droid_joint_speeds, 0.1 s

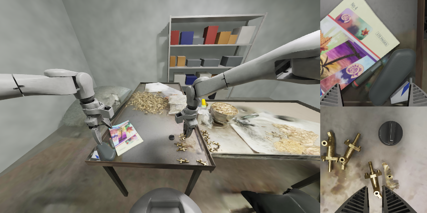R joints 65 -33 -134 -104 43 -37 49, 494 -158 35, 0 -1 -100, 97 23 0, 23. L joints -84 79 141 -118 -10 32 -78, 434 366 121, 0 0 -100, -100 6 0, 110. Base. Camera 49 25 573, 84 0 -54, 0 -100 -1

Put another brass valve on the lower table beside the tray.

[-0.02, -0.01, 0.00, 0.01, 0.00, 0.03, -0.01, 1.00, 0.00, 0.00, 0.00, 0.00, 0.00, 0.00, 0.00, 0.09, 0.000, 0.000, 0.00]
